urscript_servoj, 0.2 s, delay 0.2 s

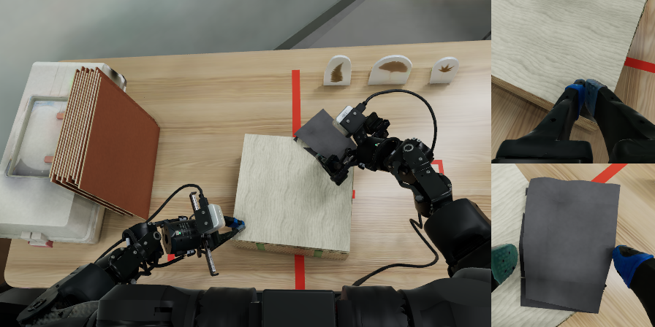R joints 29 27 -43 57 30 30 -17, 382 -86 92, 49 57 -66, 74 -68 -4, 84. L joints -3 -52 49 77 -11 -33 -26, 206 106 91, 27 -83 -49, -95 -31 -1, 0. Camera 1 5 928, 37 10 -92, 2 -99 -11
servoj([0.5066, 0.4685, -0.7552, 0.9962, 0.5297, 0.5255, -0.2993]) # right
rq_move(30) # right
servoj([-0.0600, -0.9106, 0.8512, 1.3468, -0.1856, -0.5834, -0.4590]) # left
rq_move(255) # left

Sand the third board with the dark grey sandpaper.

servoj([0.5519, 0.3220, -0.8214, 0.9691, 0.5125, 0.4080, -0.3682]) # right
rq_move(121) # right
servoj([-0.1206, -0.9425, 0.9703, 1.3417, -0.2269, -0.5335, -0.4451]) # left
